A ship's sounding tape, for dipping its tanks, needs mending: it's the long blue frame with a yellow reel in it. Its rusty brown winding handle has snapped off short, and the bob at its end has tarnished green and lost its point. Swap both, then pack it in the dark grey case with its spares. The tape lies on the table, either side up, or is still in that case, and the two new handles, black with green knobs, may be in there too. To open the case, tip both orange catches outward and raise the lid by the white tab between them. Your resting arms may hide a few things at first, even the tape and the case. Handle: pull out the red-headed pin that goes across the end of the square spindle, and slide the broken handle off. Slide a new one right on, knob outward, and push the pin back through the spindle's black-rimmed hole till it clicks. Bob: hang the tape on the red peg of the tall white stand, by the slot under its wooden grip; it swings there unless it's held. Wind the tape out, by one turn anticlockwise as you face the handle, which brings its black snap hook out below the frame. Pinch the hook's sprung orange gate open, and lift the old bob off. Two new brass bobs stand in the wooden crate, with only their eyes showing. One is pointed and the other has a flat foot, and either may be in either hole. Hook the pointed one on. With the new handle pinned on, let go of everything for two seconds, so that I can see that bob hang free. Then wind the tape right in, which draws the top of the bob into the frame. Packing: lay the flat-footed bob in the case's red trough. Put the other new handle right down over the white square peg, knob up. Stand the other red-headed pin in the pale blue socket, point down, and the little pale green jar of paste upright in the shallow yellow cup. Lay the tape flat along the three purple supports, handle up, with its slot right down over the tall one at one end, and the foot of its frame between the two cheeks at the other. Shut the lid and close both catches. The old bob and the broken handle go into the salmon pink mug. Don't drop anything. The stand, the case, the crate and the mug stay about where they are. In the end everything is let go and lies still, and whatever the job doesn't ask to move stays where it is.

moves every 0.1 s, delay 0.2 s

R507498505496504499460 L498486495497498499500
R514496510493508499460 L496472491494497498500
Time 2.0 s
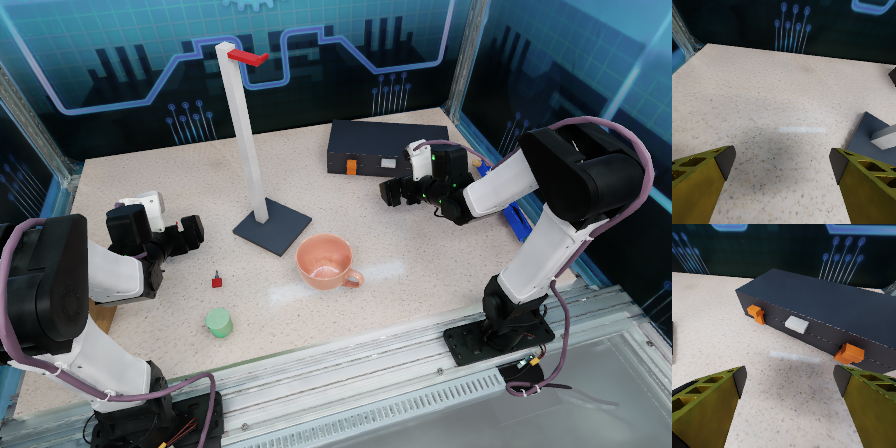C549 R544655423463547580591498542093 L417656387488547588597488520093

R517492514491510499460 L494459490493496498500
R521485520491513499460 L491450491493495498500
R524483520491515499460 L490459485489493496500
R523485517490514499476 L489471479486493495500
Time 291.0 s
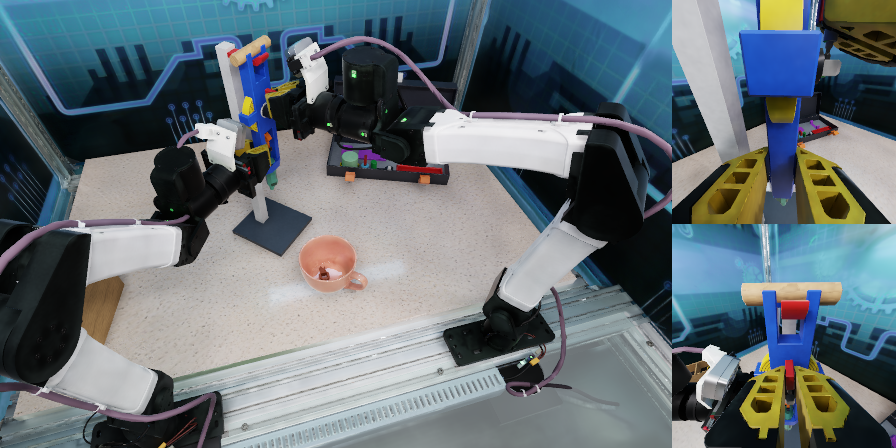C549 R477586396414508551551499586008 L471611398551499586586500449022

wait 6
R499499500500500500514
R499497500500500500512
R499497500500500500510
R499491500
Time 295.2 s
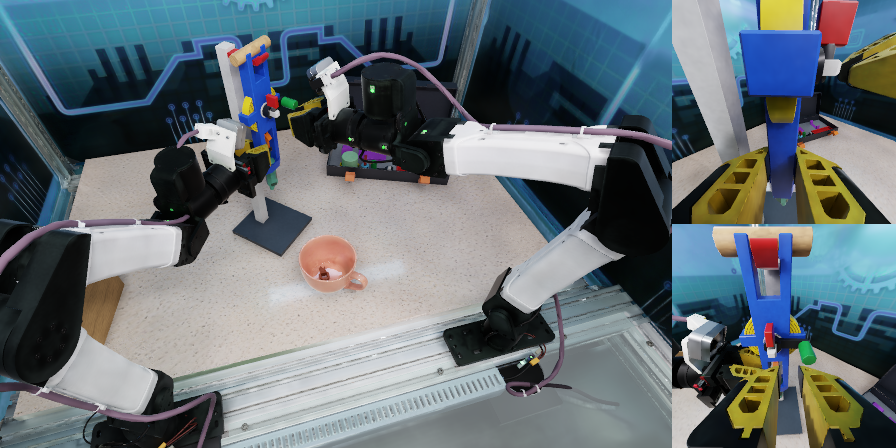C549 R487596398418516554555499584019 L471611398551499586586500449022

R510474492506494511500
R510475492506495510500
R512479494505495510500
R512481494505496509500
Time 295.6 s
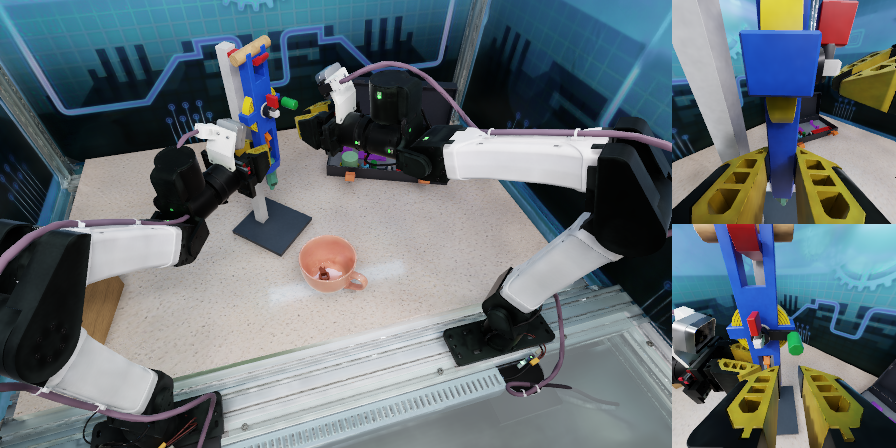C549 R489597399417513554554499584019 L471611398551499586586500449022

R512481494505495509500
R510480493505495509500
R508479491505495509500
R506479489504496508500
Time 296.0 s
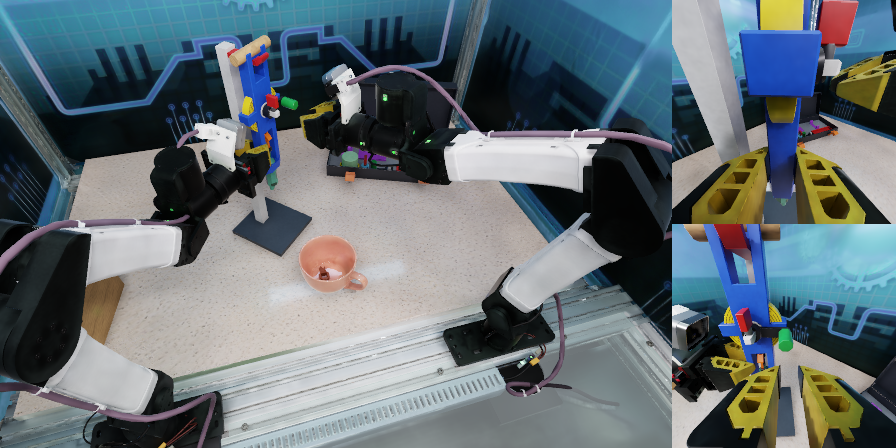C549 R491598401416510554554500584019 L471611398551499586586500449022

R506479489504496507500
R506480489503496507500
R506481489503496507500
R506482491503497506500
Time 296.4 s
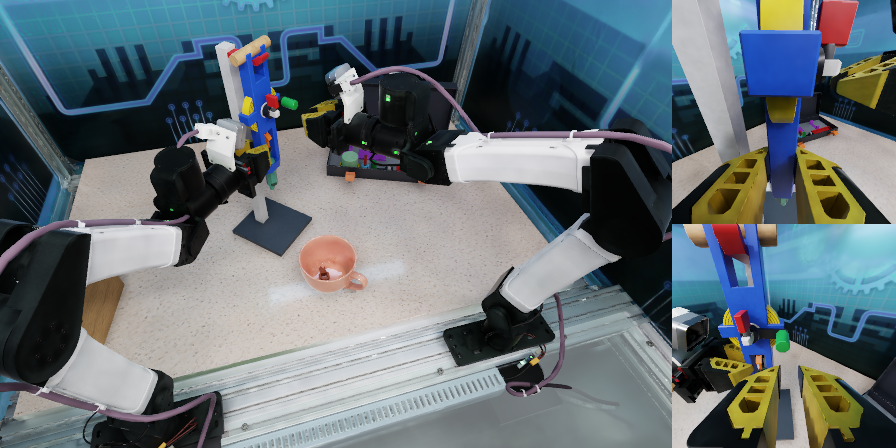C549 R491597401416508553554500584019 L471611398551499586586500449022

R504485494503498504500
R502492497
hold
R500503501
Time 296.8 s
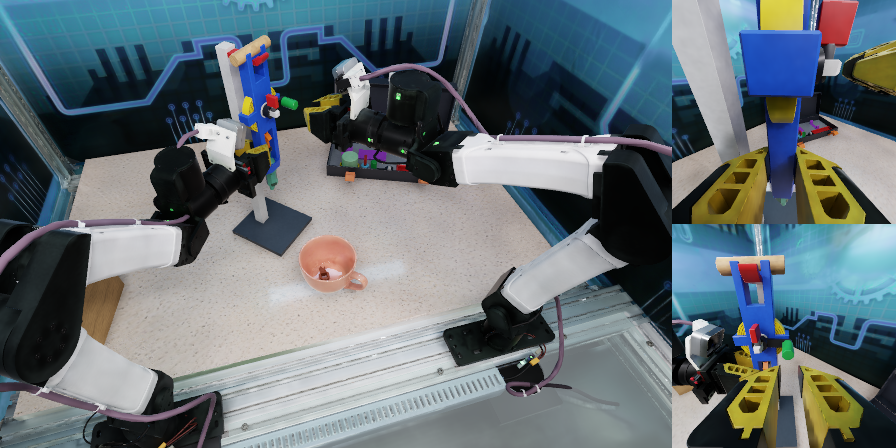C549 R493592399414502551551500586019 L471611398551499586586500449022

R500503501
R500503501
R500503501
R500503501
R500503501
R500503501
R500503501
R500503501
R495503502499500500516
R491504504500500500516
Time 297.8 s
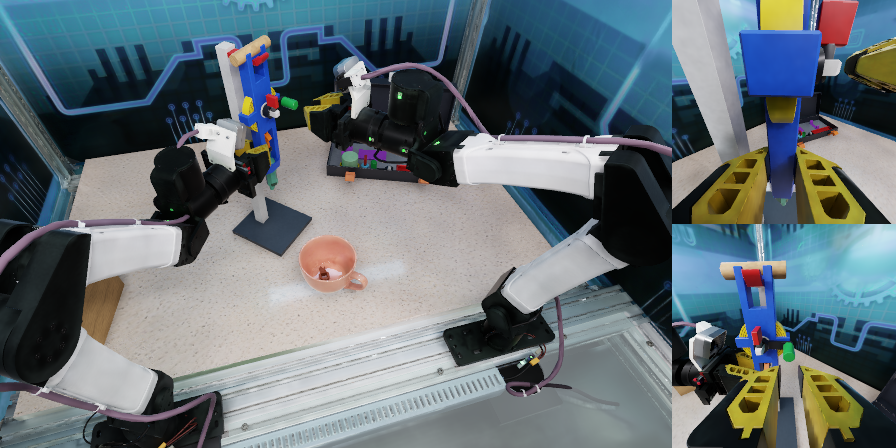C549 R493592399414501551551500586019 L471611398551499586586500449022

R487505507500500501508
R483504508
R483498509501500503500
R484491508502501504500
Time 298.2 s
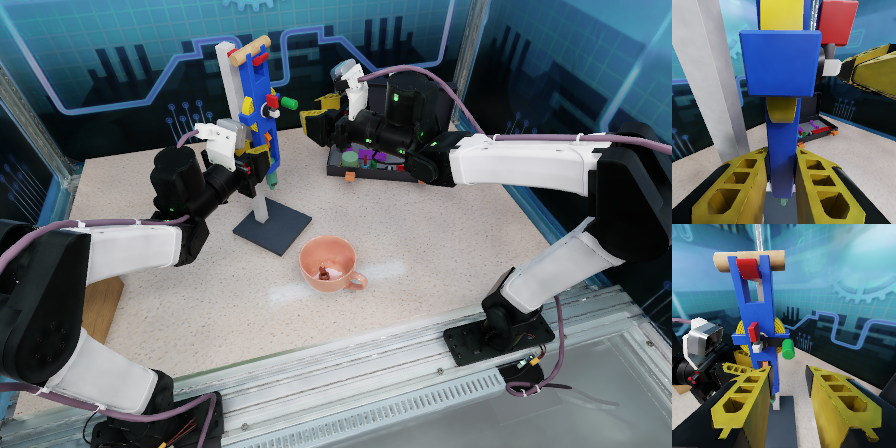C549 R492595400414503551551501586035 L471611398551499586586500449022

R487484506503501505500
R487479505504501506500
R487478505504500506500
R487480504504500505500
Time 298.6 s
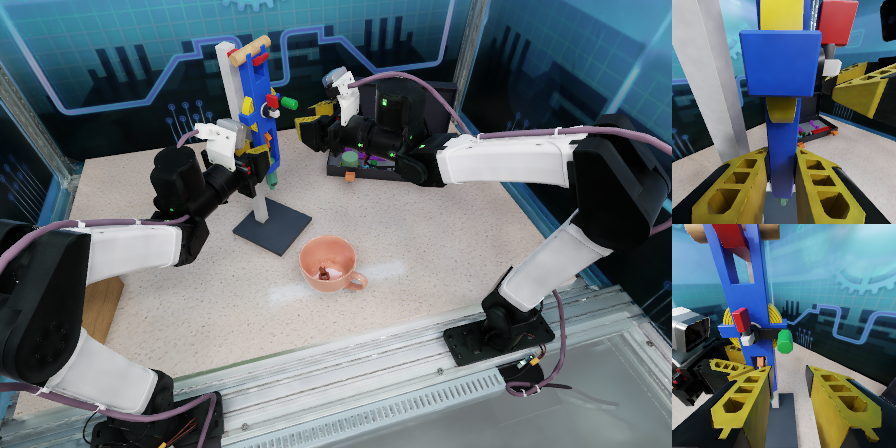C549 R489599402414505551551501586035 L471611398551499586586500449022

R486483505503500505500
R485484504503500504500
R486484504503500504500
R488484502503500504500
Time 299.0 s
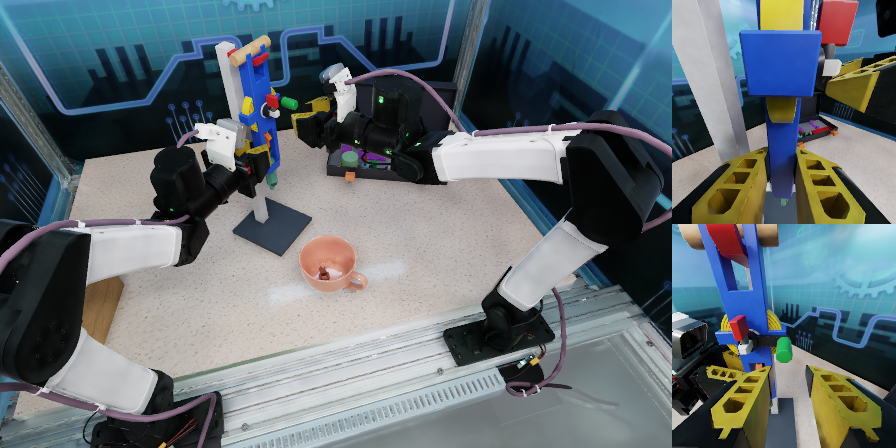C549 R487597404414504551551501586035 L471611398551499586586500449022

R491483501503501504500
R491483501503501504500
R491483501503501504500
R492484501503500504500
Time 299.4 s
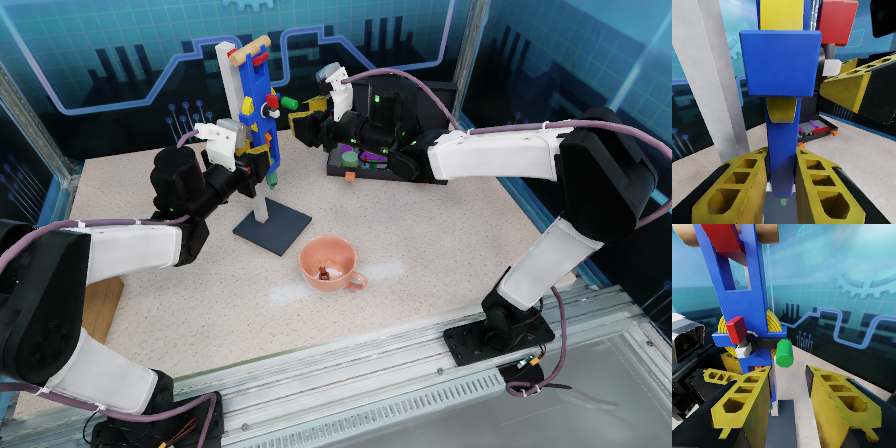C549 R486597404414504551551501586035 L471611398551499586586500449022

R494487501502500504500
R497493501
R498497501
hold
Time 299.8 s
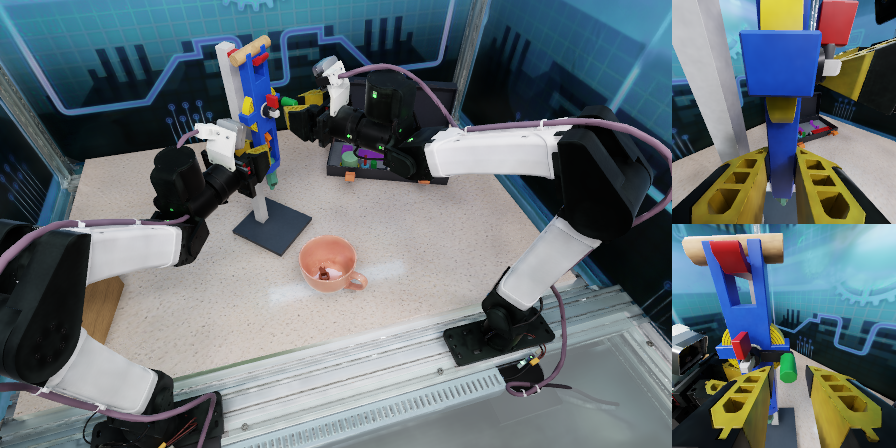C549 R484594404414500551551501586035 L471611398551499586586500449022

hold
hold
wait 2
R500501500500500499465
R500501500500500499465
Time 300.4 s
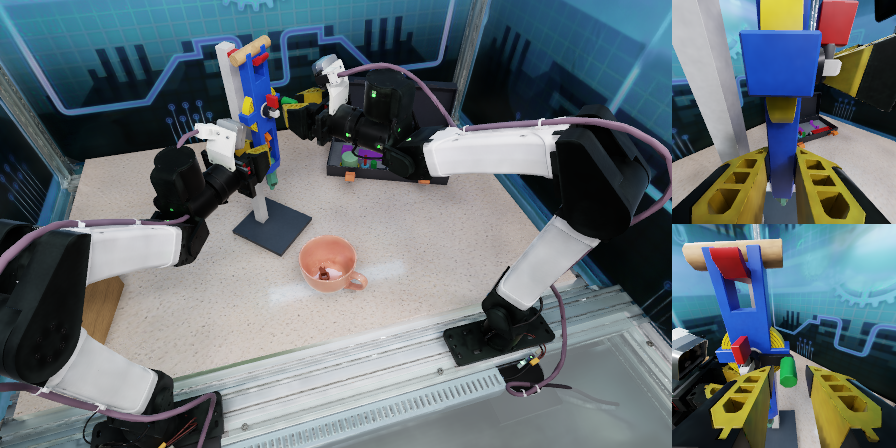C549 R484593405414499551551501586035 L471611398551499586586500449022

R500501501500501499486
R501502501500500499486
R501502501500500499486
hold
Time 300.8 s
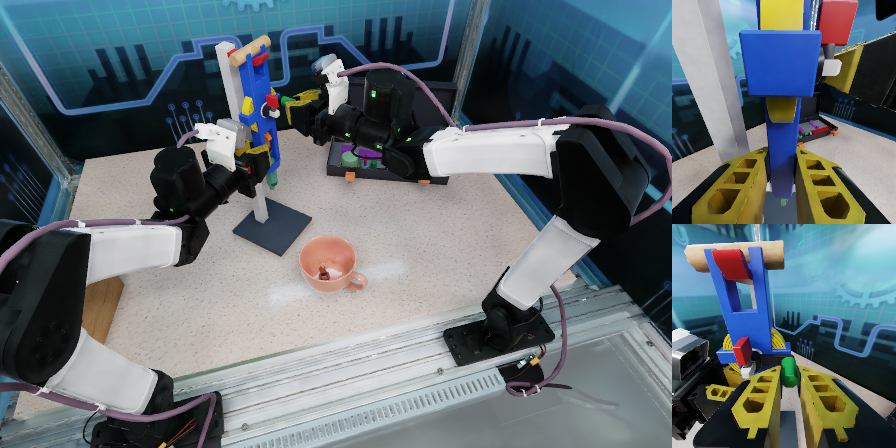C549 R484593404414499551551501586015 L471611398551499586586500449022

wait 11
R499498499500501500490
R499494498500502500490
R499489497
R499485497
R498479494
R497475490
R496474486 L502500499
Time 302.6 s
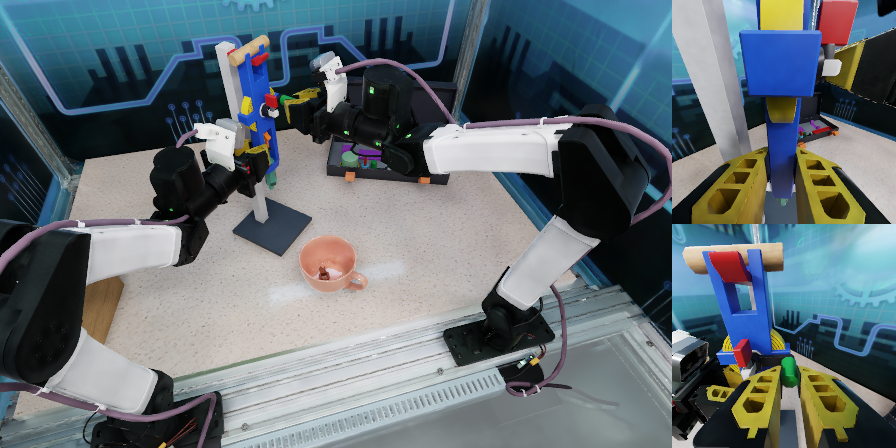C549 R483592405414501551551502586015 L471611398550499587587500450022

R495473482502500502490 L503501498
R493477479 L503500498
R492482478 L503500498
R491488477 L503500498
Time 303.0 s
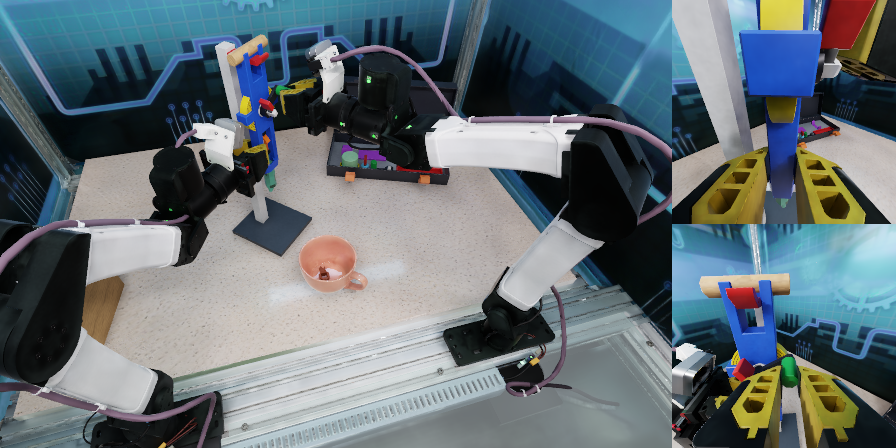C549 R482586403415500553553501585015 L470611398549499587587500451022

R491492477 L503501498
R491498477 L503501498
R491502479 L503500498
R492506480 L503500498
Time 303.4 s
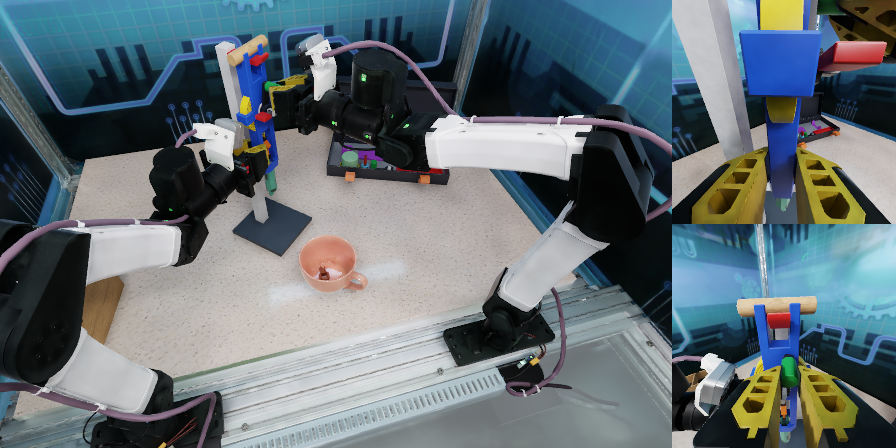C549 R478582397415498552552501585015 L470611398549499587587500451022

R494509482 L503500498
R495512485 L502500499
R495515485
R495519486
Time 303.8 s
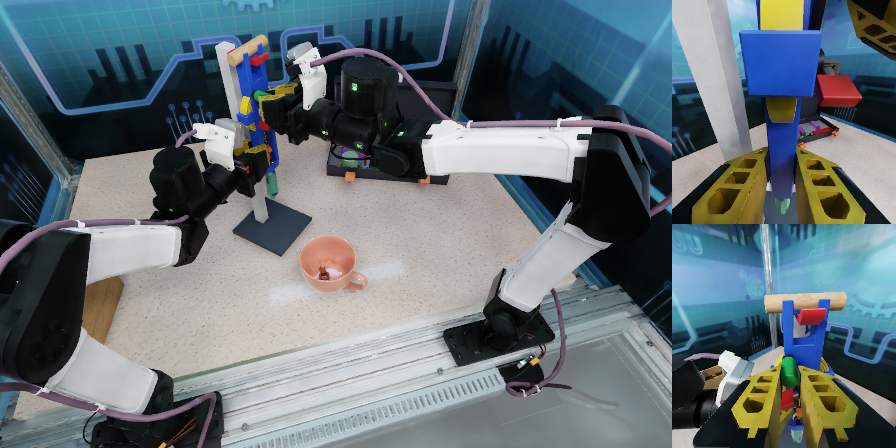C549 R475583391415499552552501585015 L471611398550499587587499450022

R495521488
R497522492
R498524494
R500526498
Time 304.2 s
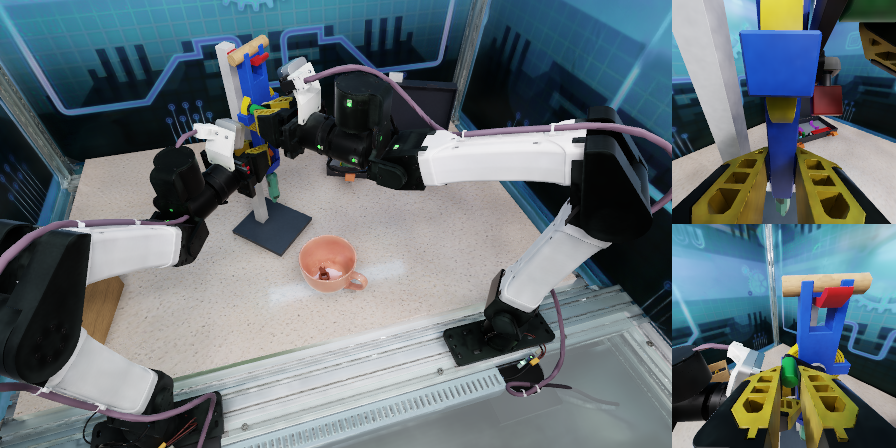C549 R473587387414500552552501586015 L471611398550498586586499450022

R501527501
R503527505
R505526507
R506524509
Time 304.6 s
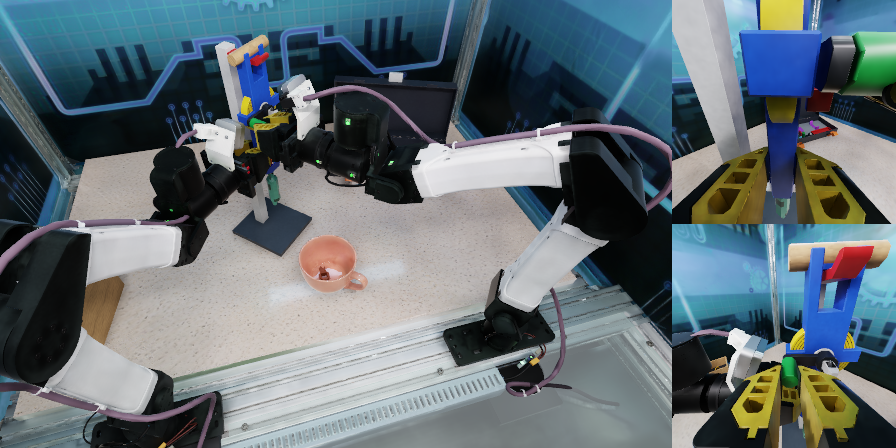C549 R473593386414500551551501586015 L471611398550498586586499450022

R508523512
R510520515
R512517517
R513513519
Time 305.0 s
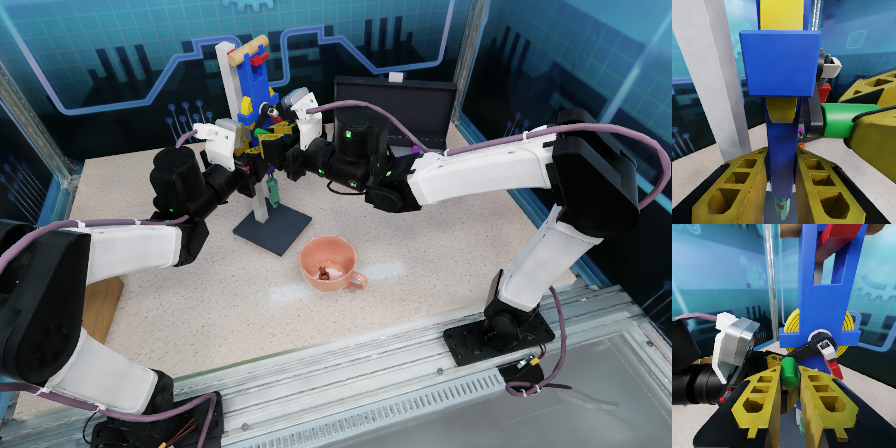C549 R474599388414500552552501586015 L471611398550498587587499450022

R513509520
R513504520501501503490
R513500519502501503490
R513496518502500503490
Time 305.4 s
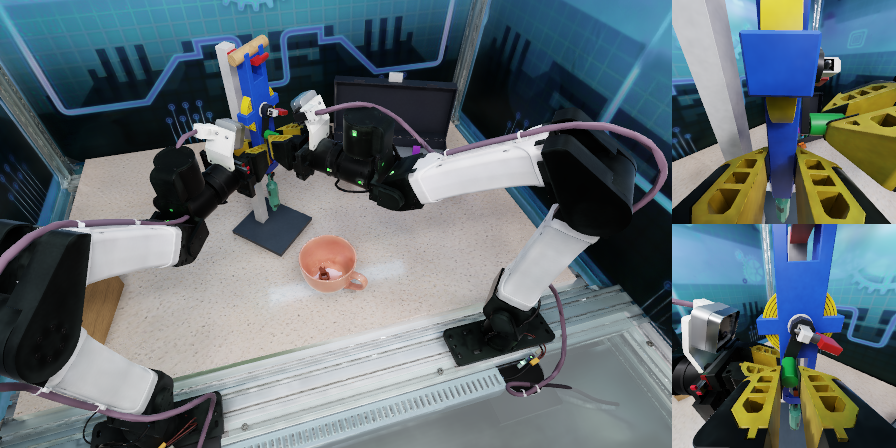C549 R477603393414502551551501586015 L470611398549498587587500451022

R512492517502500503490 L502501499
R511488515502500503490
R510486513
R509482512
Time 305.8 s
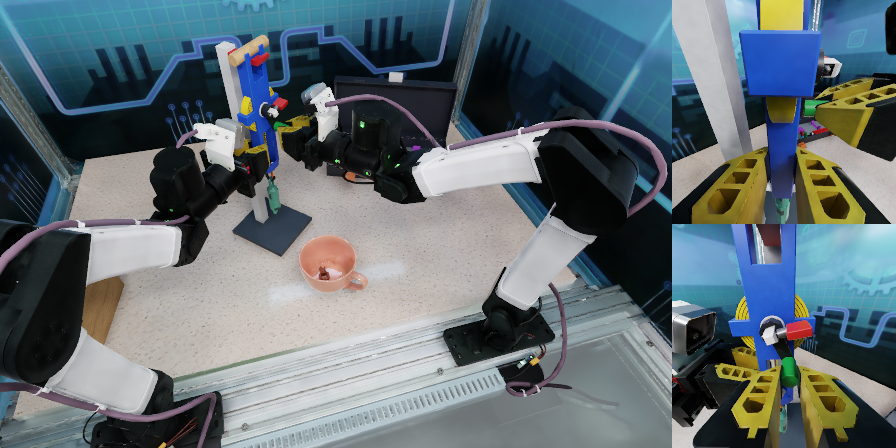C549 R480602399415500552552501585015 L471611398550498587587500450022

R509479510
R507477507
R507474506
R505475503
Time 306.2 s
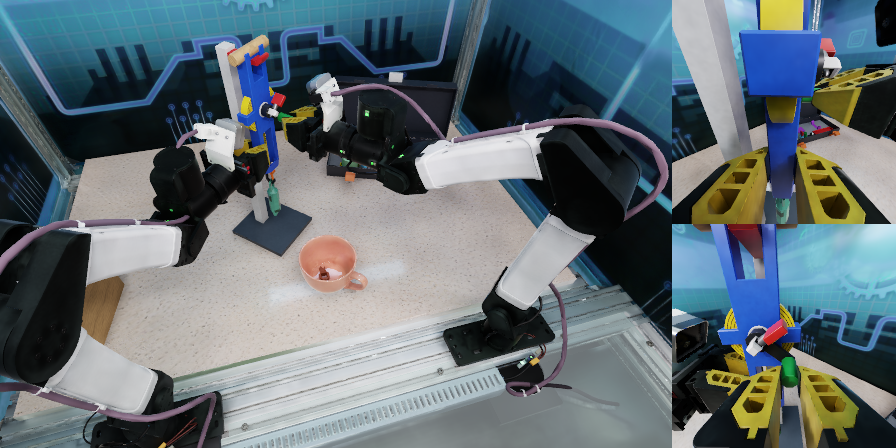C549 R482599402414500551551501586015 L471611398549498587587500451022

R504476501
R502480499
R502483499
R502485499501500503490
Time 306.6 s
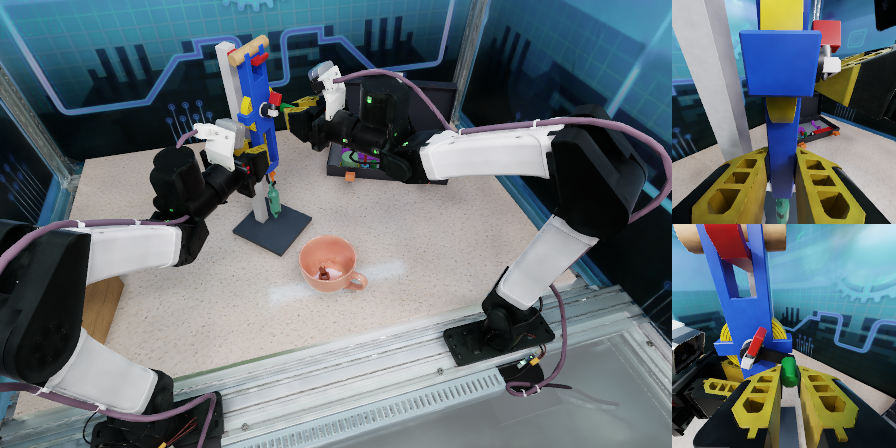C549 R483596404415501552552501585015 L470611398549498587587500451022

R502485499502500503490
R502485499502500503490
R502485498502500503490
R502485499502500503490
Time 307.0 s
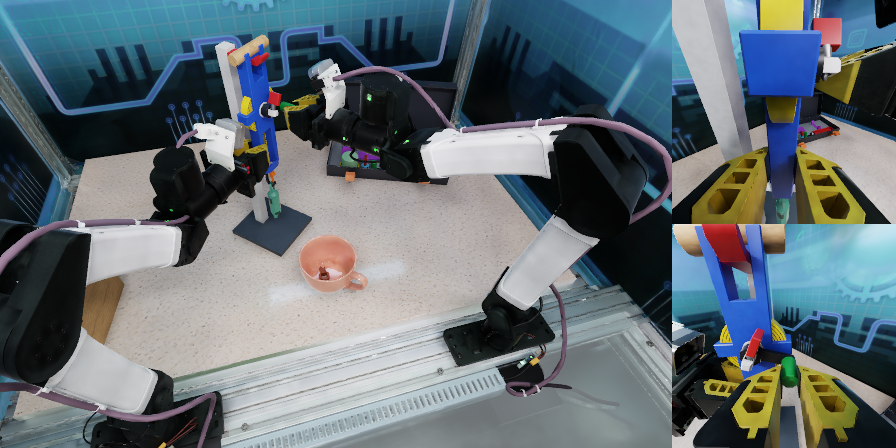C549 R483595404415502552552501585015 L470611398549498587587500451022

R502485499502500503490
R502485499502500503490
R502485498502500503490
R502485498502500504490
R502485498502500504490
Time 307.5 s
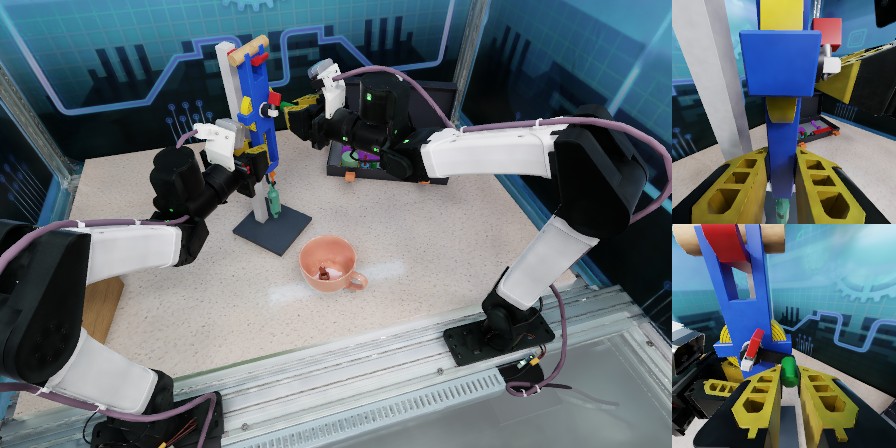C549 R483595404415502552552501585015 L470611398549498587587500451022

R502485498502500504490
R502483499502500504490
R502482499502500503490
R502483498502500503490
R502489498
R502495498
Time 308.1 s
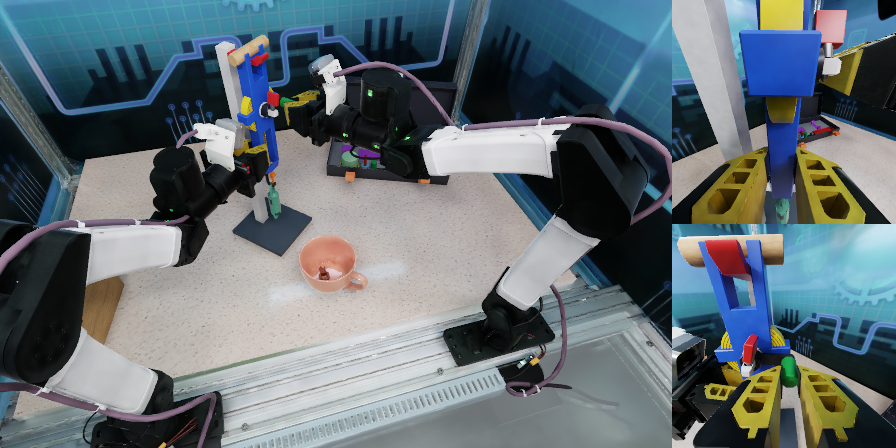C549 R483592405415500552552501585015 L470611398549498587587500451022

R502495499
R502496498
R502496498
R502496498
R502496499
R502496499
